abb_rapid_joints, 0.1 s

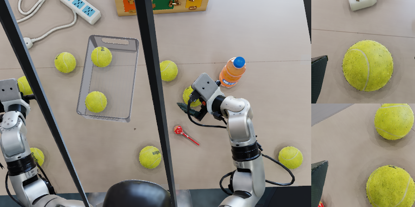R joints -49 -38 14 5 18 52 56, 358 -76 102, 38 70 -60, 85 -52 -8, 82. L joints -16 47 32 4 -29 55 -10, 320 408 81, 80 30 -53, 32 -95 -5, 82. Camera 98 -16 932, 25 3 -97, 13 -99 0
T_ROB_R: MoveAbsJ [-49.5,-37.6,13.8,5.2,17.9,52.2,55.8], vmax, fine, tool0;
T_ROB_R: g_MoveTo 81.8;
T_ROB_L: MoveAbsJ [-15.9,47.3,31.9,3.6,-28.9,55.2,-9.6], vmax, fine, tool0;
T_ROB_L: g_MoveTo 81.5;

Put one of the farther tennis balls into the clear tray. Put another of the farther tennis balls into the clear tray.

T_ROB_R: MoveAbsJ [-47.5,-39.1,12.6,6.6,16.9,48.6,55.7], vmax, fine, tool0;
T_ROB_R: g_MoveTo 82.2;
T_ROB_L: g_MoveTo 82.2;
